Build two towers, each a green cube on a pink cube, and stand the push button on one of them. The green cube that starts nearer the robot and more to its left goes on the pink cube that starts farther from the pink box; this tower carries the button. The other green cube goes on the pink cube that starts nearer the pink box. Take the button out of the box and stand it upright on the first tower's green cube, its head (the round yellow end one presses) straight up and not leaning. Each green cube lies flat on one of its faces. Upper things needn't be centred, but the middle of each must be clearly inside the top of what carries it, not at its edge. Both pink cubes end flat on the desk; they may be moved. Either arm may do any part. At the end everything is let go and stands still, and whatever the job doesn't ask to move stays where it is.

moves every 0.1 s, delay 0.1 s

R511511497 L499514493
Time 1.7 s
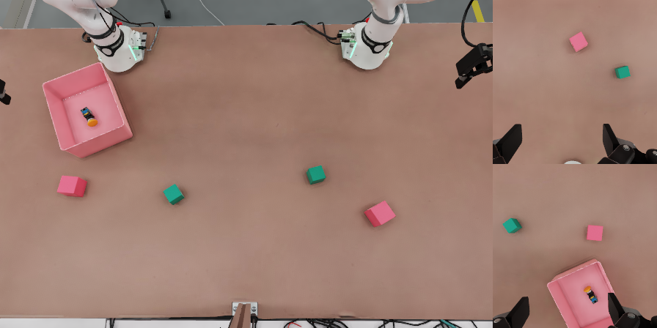C570 R351645339504600499400504495089e358593457 L616634339501600497400501503089e622593456

R521523493 L498529486500499500500
R538541488500496500500 L496552474500495500500
R552555484500494500500 L495569466501492500500
R562565482500491501500 L494581461501488500500
R566570482500489501500 L493586459501486500500
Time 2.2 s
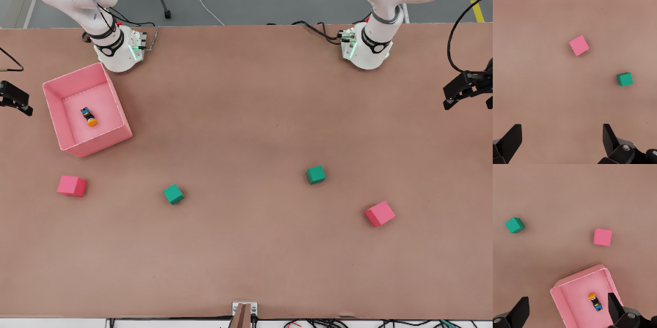C570 R361656335504600499401504489089e359593455 L615649332501600497400501498089e622594452

R566571482500488501500 L494587458501485500500
R564570482500488501500 L494585458501485500500
R562568481500488501500 L495583458500485500500
R561567480499487501500 L495582457500485500500
R561567479499487502500 L495582456500485499500
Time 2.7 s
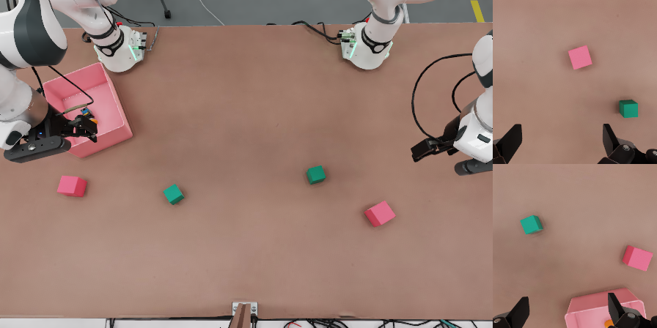C570 R387683328504600501404504472089e363596444 L613683317500600499402499480089e621598436

R560568478499486503500 L494582455500484499500
R561568478499486503500 L494582456500485499500
R561567476499486502500 L495581456500485498500
R559567474499487502500 L497575460500487498500
R556567473499487502500 L499570465500489498500
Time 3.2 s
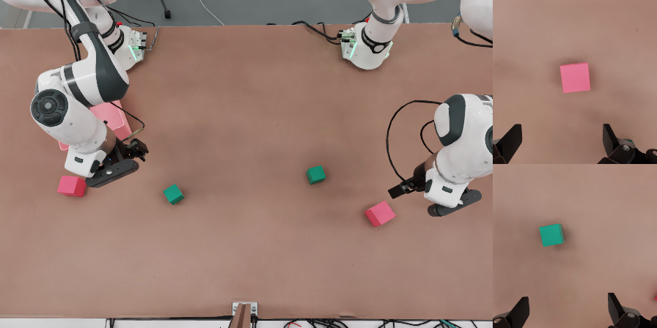C570 R410710322502600501411502455089e369603428 L610716304498600500408498461089e621608417

R547566475499489502500 L501560472500493497500
R540564477499491501500 L502551478499496497500
R528557481499495501500 L502538483499498497500
R519550484499497501500 L503529487498499497500
R511539487 L503515489498499497500
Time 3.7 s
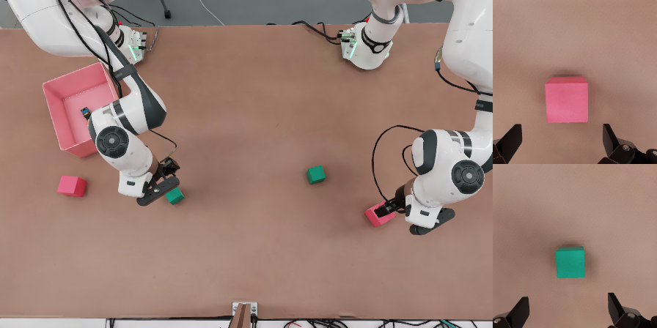C570 R426735317501600502417502444089e376615412 L609740298497600502411498454089e620620404

R506530490 L504505491498499497500
R503516491 L504498492499499497500
R502506493 L504495492499500497500
R502499493 L504495492499500497500
R501496494 L504496493499500497500
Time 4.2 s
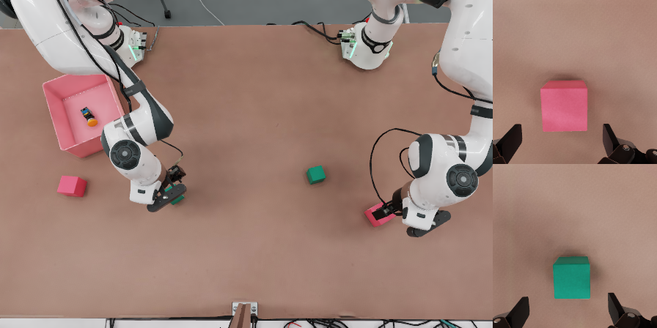C570 R428746316501600502418502442089e377621406 L609743297497600501412498453089e620622402

R501496494 L503498495
R501497495 L502500497
R501498496
R501499498
hold
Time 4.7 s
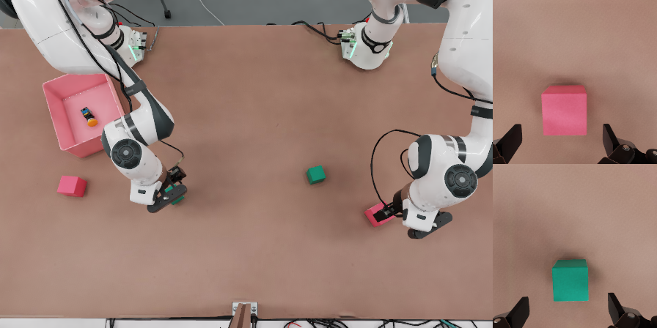C570 R428745314500600501418500443089e378621406 L609742295500600500411500453089e619622402

hold
hold
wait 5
R500512499 L500510499
R500524497500499500500 L501522497500499500500
R500534496 L501533496
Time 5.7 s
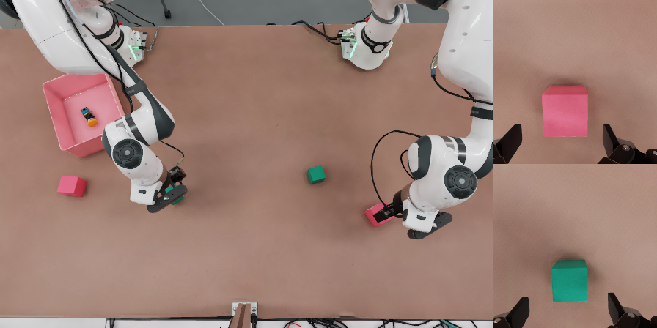C570 R428746314500600500418500443089e378622406 L610743295500600500412500453089e619623401

R501541495 L502541493
R502538495 L501539492
R502533496 L501535492
R502523496 L500525493
R502515496 L500517493
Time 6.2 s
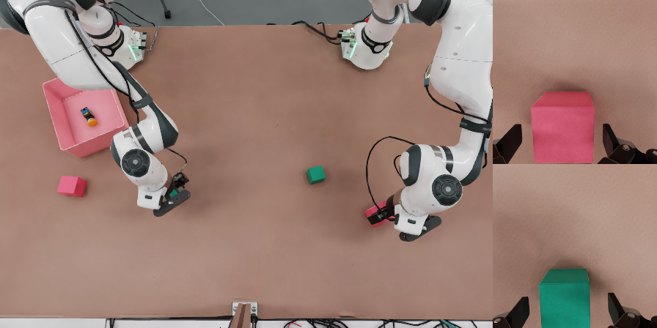C570 R427760314500600501418500442089e380628401 L610756295500600502412501453089e619629397

R502506497 L500508494
R501501497 L501503494
R501497497499500499460 L501499495498499500460
R501496498499500500460 L501498495498499500460
R500495499499500500460 L500497496498499500460
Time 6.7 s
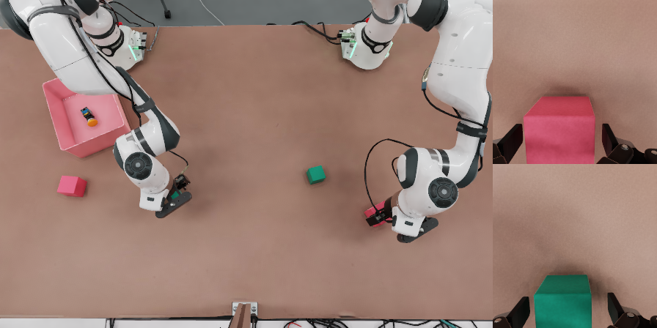C570 R428763313500600501418500442080e380630400 L610759295500600502412501453079e619631396

R500494500499500500460 L500497497498500500460
R500493500499500500460 L500496498499500500460
R500492500499500500460 L500495499499500500460
R499486500499500500460 L500489499499500500460
R499480501500500500460 L499484500
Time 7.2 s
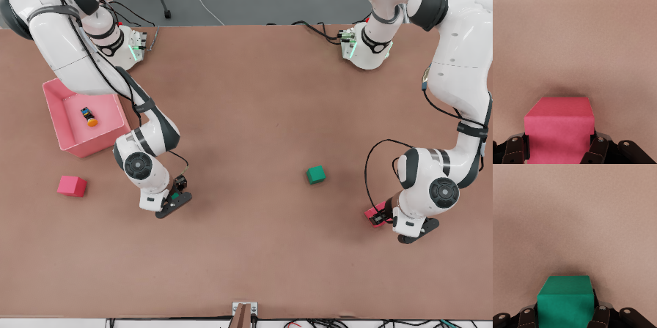C570 R428762313500600500418500442051e380630400 L610758294500600501412500452057e619631396

R497465502 L488475505
R494451504 L477467510
R480437507 L454467519
R466427510 L436471527
R442437515 L422480535
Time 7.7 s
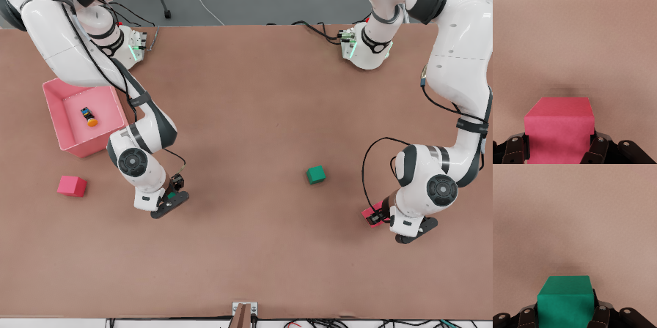C570 R426751310498600499418498443051e378625403 L602751294500600500412500452057e616628398

R424450521502499498490 L417489540
R412471527502498497490 L418494542
R408485530503498496490 L420496540
R410494529502498496490 L422496538
R413496527501498496490 L423495536
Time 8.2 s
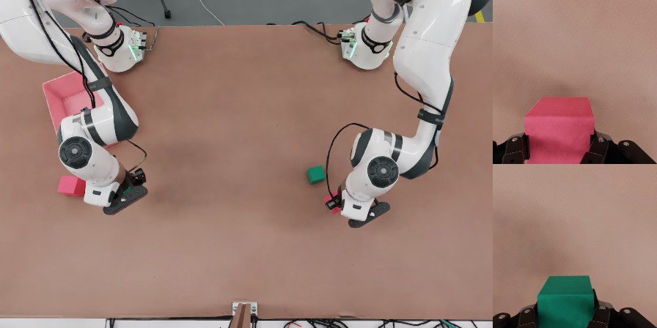C570 R397736311497600500418497443051e367613412 L569749305500600501412501452057e605624403

R415496525500498496490 L425495534
R417495524500499496490 L426496532
R420494523499499496490 L433498527
R422493522499499496490 L438500523
R431495521499498496490 L448505516
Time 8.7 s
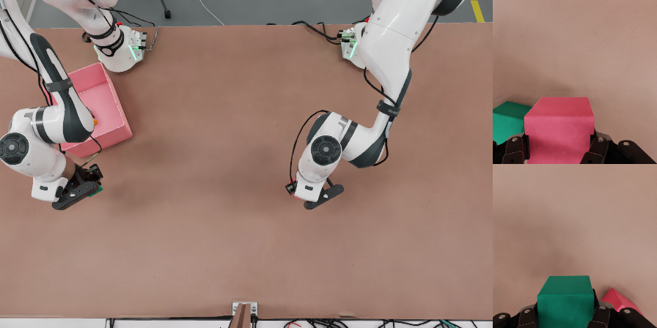C570 R361737316497600501417498444051e357609417 L539748318501600501412501453057e594624407

R438497519499498496490 L455510512
R450501517499498496490 L469517506
R460504515499498496490 L479521503
R475510512499498496490 L489517499
R487515510498498496490 L494510497
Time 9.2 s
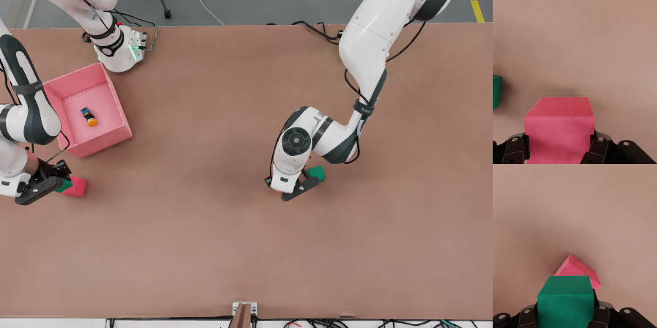C570 R336738320497600502418498443051e350608419 L526752323501600501412501453057e588627407

R498513507498498496490 L496504495
R504509506499498496490 L496500496
R505504505499499496490 L497499496
R505500504499499496490 L497500497
R505498504498499497490 L498500498
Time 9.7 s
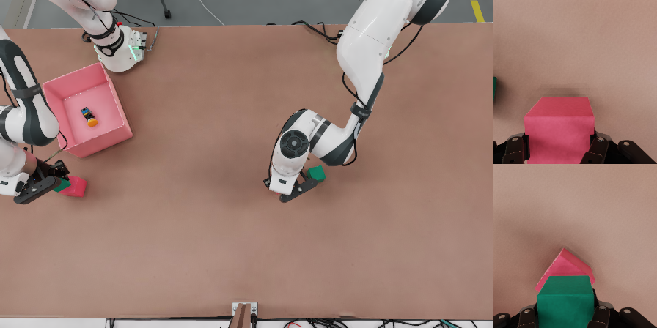C570 R333742321497600502418499443051e349609417 L525753323501600501412501453057e587629407

R505498504498499497490 L498501499
R504498504499498497490
R502498506
R501497505
R500496504
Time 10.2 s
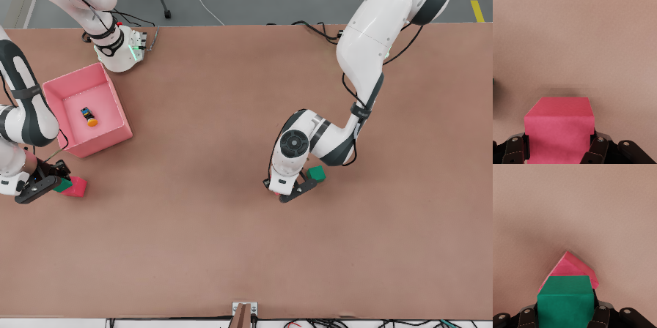C570 R335742321500600501418501442051e349609418 L524754322500600500412500452057e587629406

R500496503
R501497501
hold
hold
hold
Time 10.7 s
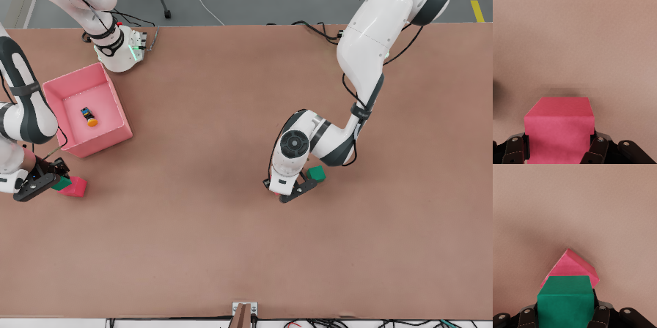C570 R334741322500600500419500442051e349608419 L524754322500600500412500452057e587630406

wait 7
R500507497 L500505499
R501513494 L499511497
R501519493 L498516496
R501522492 L498519496
R500520491 L498517495
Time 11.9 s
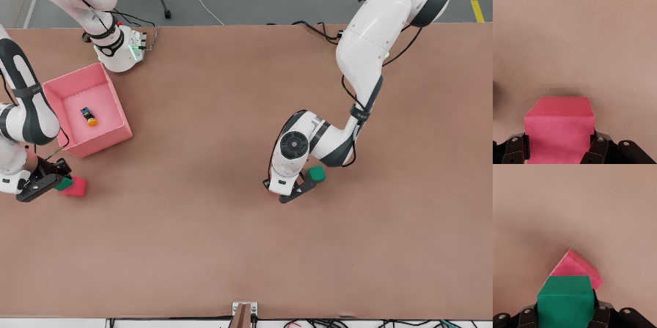C570 R335744322501600501419501442051e349609418 L524756323500600500412500452057e587630406

R500516491 L498513495
R499509491499501501539 L498507494499500500533
R499504491499501501539 L498503494499500500533
R499502492499501501539 L498502494499500500533
R499502492499501501530 L498502494499500500524
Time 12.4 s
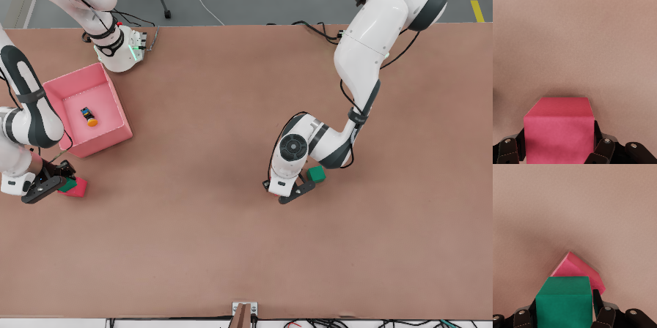C570 R335748322501600501419501442065e348610416 L524759323500600500412500453072e586632405

R499491493500501501517 L498491495500500500510
R499481494 L499480495
R499463507 L508462499500501499500
R500448522 L518446505501503499500
R500446551505501504500 L544444516501509499500
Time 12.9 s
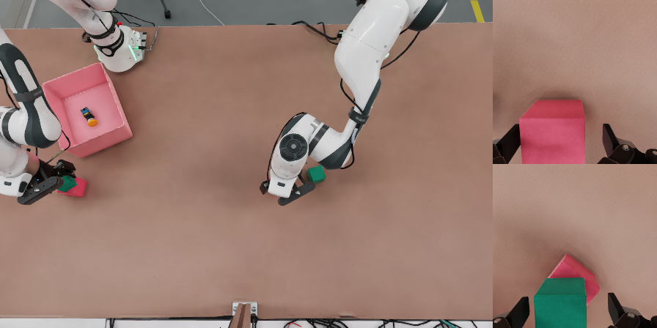C570 R335744320501600500419500442089e349609418 L523756320499600499412499452089e587631405

R501451578508501506500 L566448526501515499500
R500467600511500509500 L579466535502518499500
R498481610512500511500 L582482541502518499500
R497490613512501512477 L571497539502515500500
R497494612512501513477 L559505537501512500500
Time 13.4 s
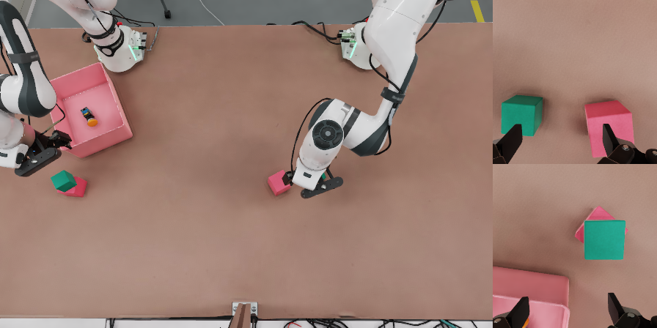C570 R336731346496599511419503441089e353598436 L545743323500600499406500467089e598617412

R497497608512501513478 L539512530501508500500
R497499605511501513495 L524515524500505501500
R497507593508500511500 L512509517500504501500
R496515582505500509500 L507503513500503501500
R496525561502500507500 L505497509
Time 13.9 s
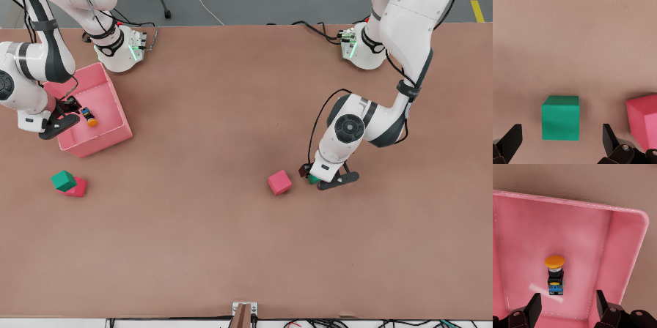C570 R336733383486595527419504442066e358593455 L557749330500600500404500473089e603613415

R496533542499500506500 L504495507
R495533523498500505500 L504494507
R494530512498500504500 L504494507
R494521504499501503500 L504494507
R494513500 L503495506
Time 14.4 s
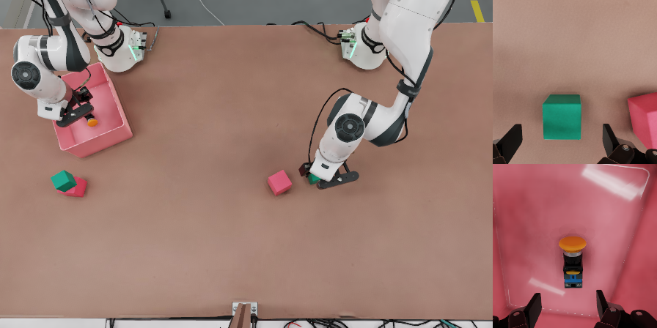C570 R336744396482594528419502441066e359593458 L557749331500600500403500474089e603612415

R494506499 L502496504
R493502498499500503500 L500498503
R492500497499500503500
R494500497 L498502500
R497500498 L498502499
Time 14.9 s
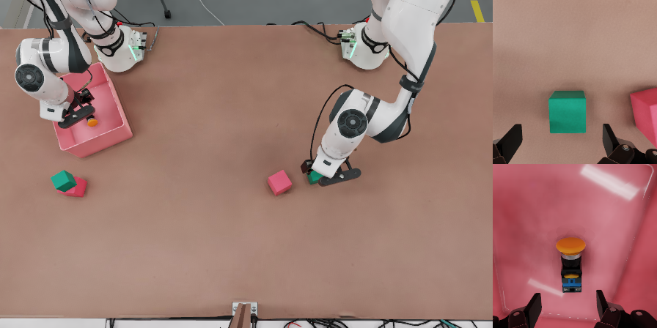C570 R335746397481594528419501442066e358593455 L558747332500600500403500475089e604611417

L498502499
L498502499
L498502499
L498502499
L498502499
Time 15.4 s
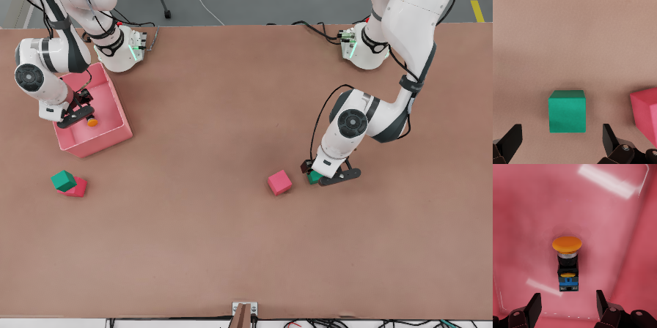C570 R335746396480594528418500442066e358593455 L558747332500600500403500475089e604611417

L499502498
L499502498
L499502498
L499502498
L499502498
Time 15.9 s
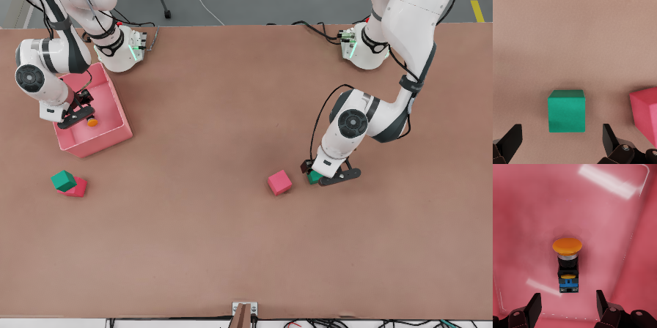C570 R335746396480594528419500442066e358593454 L558747332500600500403500475089e604611417

L499501498
L499500498
L499500498
L499499498
hold
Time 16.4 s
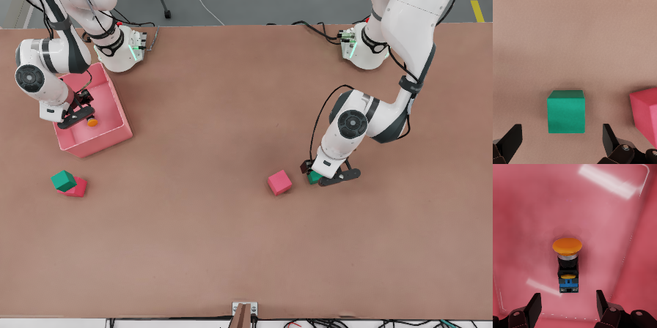C570 R335746396480594528419500442066e358593454 L558748332500600500403500475089e604611416

hold
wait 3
R499510501 L500510498
R499520501 L500521495
R499530501500500500493 L500530494
R500537502500501500493 L500536493
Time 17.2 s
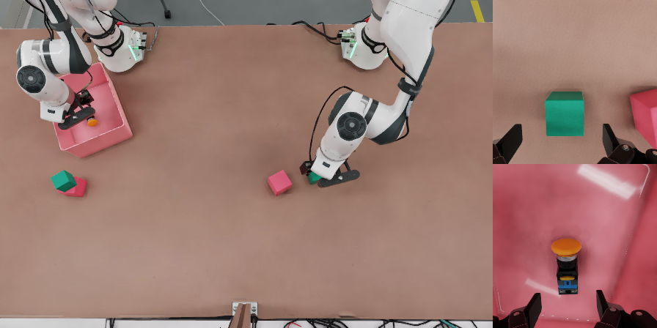C570 R335748396480594528419500442066e357594452 L558750332499600500403500475089e603612415

R500535502501501499493 L500535494
R499530501 L501530494
R498519499 L501521495
R497510497 L501514495
R497504497 L501506496
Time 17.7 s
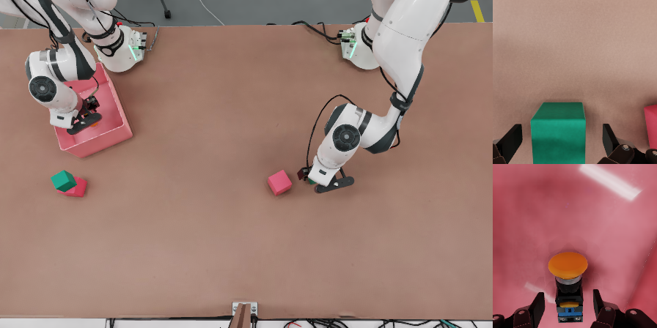C570 R335758397480594529418501442059e354597441 L557762331499600502403499474089e601618409

R497501498 L502502496
R498500499 L502498496498500498460
L502496497498500498460
L502495497498500498460
L502494499498500498460
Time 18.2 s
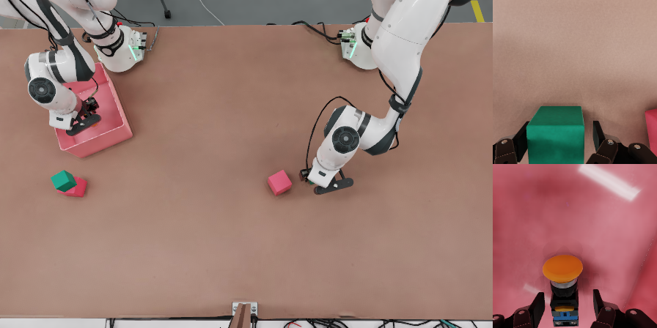C570 R334759396480594529418500443059e353597440 L557763330498600501403499474062e601619408

R502500501 L503494499499500498460
R502500502 L503493501499500498460
R502500502 L503487501499500498460
R501500502 L503482501499500498460
R501500502 L502467501
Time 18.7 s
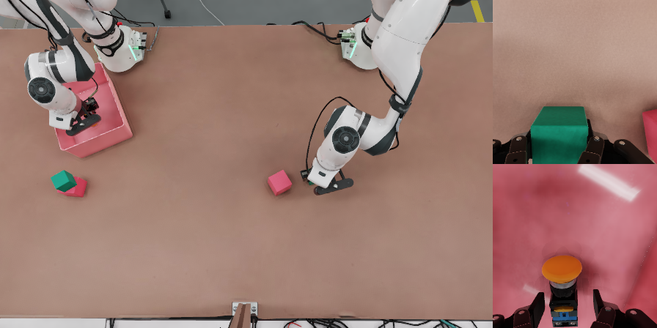C570 R334759396481594528418500442059e353597440 L557762330498600501403498474051e601619408

R501500502 L502453502
L491435501
L480423501
L459431498
L443446494
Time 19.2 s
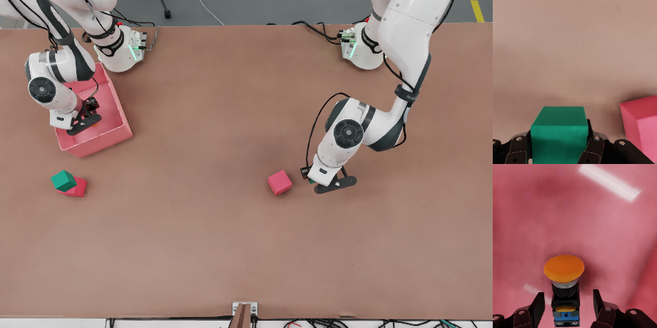C570 R335759396481594529418501442059e353597440 L553746327499600501403499475051e602615413

L436471492
L435491490
L444508487
L453517485500497498490
L469522486500497498490
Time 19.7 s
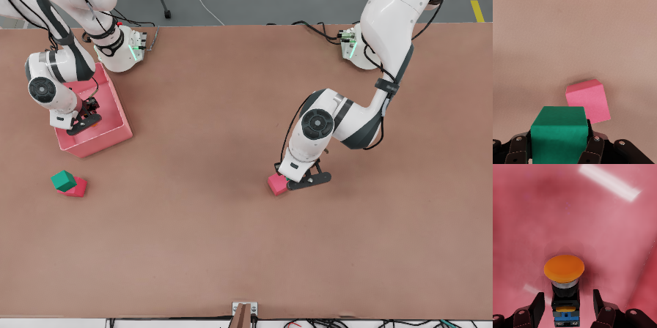C570 R335759396481594529418501442059e353597440 L531735326498600500403498476051e595617414

L482523488499497497490
L493514491499497497490
L499505493498498497490
L501498494498498497490
L502494495497498497490
